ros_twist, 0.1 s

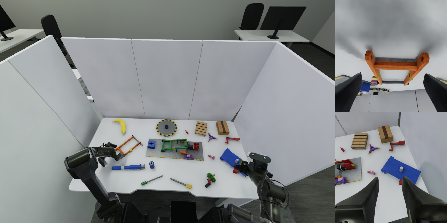R 196 -353 278, 72 -15 -67, -21 -98 -2, 36. L 340 391 44, 47 -41 -78, 63 77 -3, 99. Camera -95 19 944, 68 4 -73, 5 -100 0

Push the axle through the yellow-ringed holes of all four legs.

right_twist: {linear: {x: 0.000, y: 0.000, z: 0.000}, angular: {x: 0.00, y: 0.00, z: 0.00}}
right_gripper: {position: 0.036}
left_twist: {linear: {x: 0.000, y: 0.000, z: 0.000}, angular: {x: 0.00, y: 0.00, z: 0.00}}
left_gripper: {position: 0.100}
